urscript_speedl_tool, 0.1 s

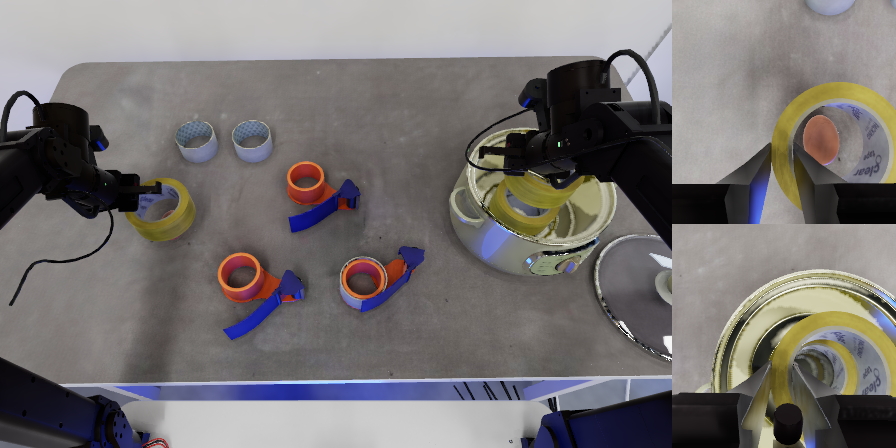R 291 504 410, 5 84 54, 100 0 -9, 18. L -360 584 386, -1 93 36, 100 0 3, 18. Camera 687, 0 86 51, 100 0 0

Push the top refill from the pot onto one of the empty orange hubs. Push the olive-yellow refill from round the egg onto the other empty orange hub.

speedl(in_tool([-0.015, 0.000, 0.011, -0.01, -0.04, 0.00]), a=5) # right
rq_move(255) # right
speedl(in_tool([-0.009, 0.004, 0.014, 0.00, -0.03, 0.00]), a=5) # left
rq_move(255) # left
